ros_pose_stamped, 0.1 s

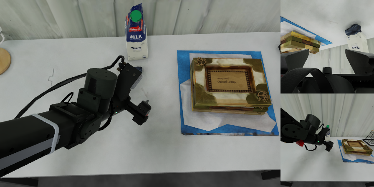R 403 -427 164, 70 19 -69, -26 97 0, 83. L 427 31 133, 58 -45 -68, 61 79 0, 83. Camera 152 -5 702, 44 3 -90, 3 -100 -2
right_pose: {position: {x: 0.4032, y: -0.4275, z: 0.1637}, orientation: {x: -0.121, y: 0.911, z: 0.051, w: 0.391}}
right_gripper: {position: 0.0832}
left_pose: {position: {x: 0.4269, y: 0.0309, z: 0.1329}, orientation: {x: 0.294, y: 0.869, z: -0.129, w: 0.376}}
left_gripper: {position: 0.0833}

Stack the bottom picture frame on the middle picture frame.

right_pose: {position: {x: 0.4040, y: -0.4258, z: 0.1673}, orientation: {x: -0.122, y: 0.908, z: 0.055, w: 0.397}}
right_gripper: {position: 0.0833}
left_pose: {position: {x: 0.4272, y: 0.0326, z: 0.1327}, orientation: {x: 0.297, y: 0.868, z: -0.127, w: 0.377}}
left_gripper: {position: 0.0837}
